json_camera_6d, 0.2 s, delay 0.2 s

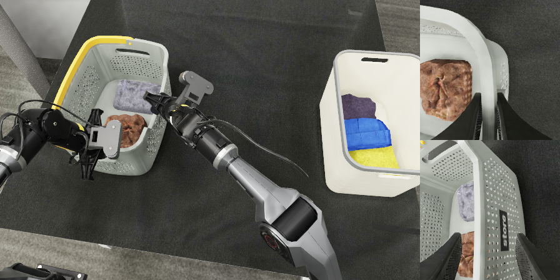R -106 -92 868, -34 -30 89, 79 42 44, 49. L -242 27 824, 30 25 92, -6 97 -25, 11. Camera 922, 0 -46 -89
{"right": {"position": [-0.106, -0.092, 0.868], "rotation": [0.504, -0.858, -0.100, 0.795, 0.415, 0.443], "gripper": 0.049}, "left": {"position": [-0.242, 0.027, 0.824], "rotation": [0.951, -0.020, -0.308, -0.059, 0.967, -0.247], "gripper": 0.011}}

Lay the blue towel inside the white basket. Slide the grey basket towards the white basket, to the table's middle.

{"right": {"position": [-0.115, -0.095, 0.859], "rotation": [0.504, -0.858, -0.099, 0.780, 0.403, 0.478], "gripper": 0.050}, "left": {"position": [-0.242, 0.027, 0.824], "rotation": [0.951, -0.021, -0.308, -0.059, 0.967, -0.248], "gripper": 0.000}}
